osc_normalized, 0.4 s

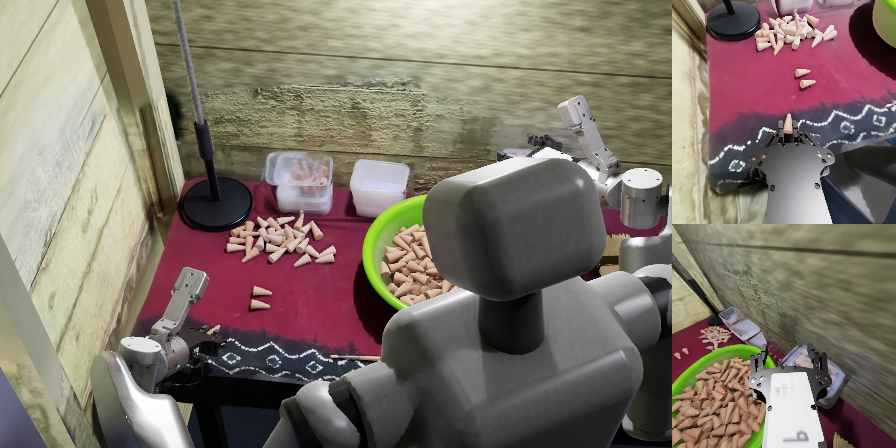R 466 -329 216, 93 26 -27, 26 -96 -2, 70. L 426 273 28, 56 -52 -65, -67 -74 1, 15. Camera -428 384 1227, 62 -25 -74, -38 -93 0

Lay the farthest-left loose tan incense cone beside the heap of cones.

[0.000, 0.000, 0.000, 0.000, 0.000, 0.000, -1.00, 0.029, -0.064, 0.133, 0.001, -0.006, -0.002, 1.00]
